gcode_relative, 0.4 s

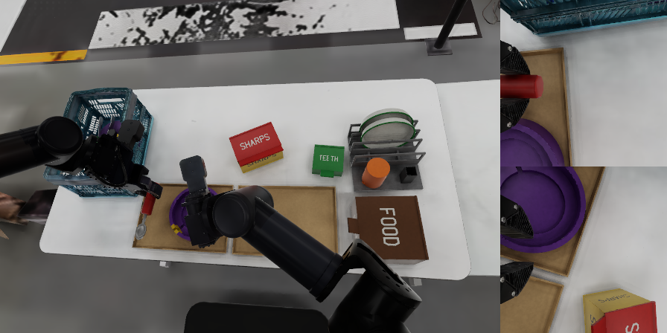R 382 17 69, 38 11 -92, 28 -96 0, 28. L 426 220 66, 1 0 -100, -13 -99 0, 27. Camera 143 -205 858, 41 16 -90, 4 -99 -16

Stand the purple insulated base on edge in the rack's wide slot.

T1 G91 G1 X10.9 Y3.1 Z-28.5 A0.0 B0.0 C0.1 S27.5
T2 G91 G1 X0.0 Y0.0 Z0.0 A0.0 B0.0 C0.0 S0.0
